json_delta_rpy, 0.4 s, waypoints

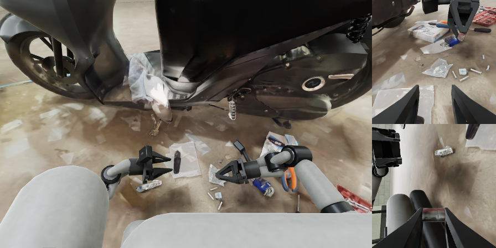R 385 -59 157, 1 92 -38, 23 -37 -90, 24. L 414 122 182, 22 -94 -25, -97 -18 -16, 36. Base. Camera 63 60 752, 70 0 -72, 0 -100 0

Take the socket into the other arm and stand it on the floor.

{"right": {"position": {"x": 3.6, "y": 40.3, "z": 4.4}, "rotation": {"roll": 5.3, "pitch": 1.9, "yaw": -2.3}, "grip": 0.22}, "left": {"position": {"x": -16.4, "y": -29.6, "z": -5.3}, "rotation": {"roll": 0.4, "pitch": -0.4, "yaw": -6.6}, "grip": 0.39}, "base": {"forward": -0.2, "left": 0.0, "turn_left": 0.0}}
